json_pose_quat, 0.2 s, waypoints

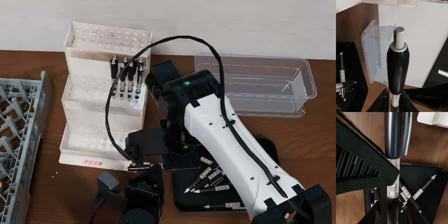R 331 -99 173, 0 0 -100, 100 8 0, 23. L 318 -62 161, 92 -35 -16, 19 5 98, 9. Camera 2 -7 879, 53 -10 -84, -4 -100 9
{"right": {"position": [0.331, -0.099, 0.173], "rotation": [0.001, 0.677, 0.736, -0.002], "gripper": 0.023}, "left": {"position": [0.318, -0.062, 0.161], "rotation": [0.551, 0.602, 0.467, 0.340], "gripper": 0.009}}

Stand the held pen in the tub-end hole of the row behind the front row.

{"right": {"position": [0.324, -0.114, 0.194], "rotation": [0.019, 0.724, 0.688, 0.045], "gripper": 0.025}, "left": {"position": [0.317, -0.051, 0.163], "rotation": [0.550, 0.604, 0.464, 0.343], "gripper": 0.000}}
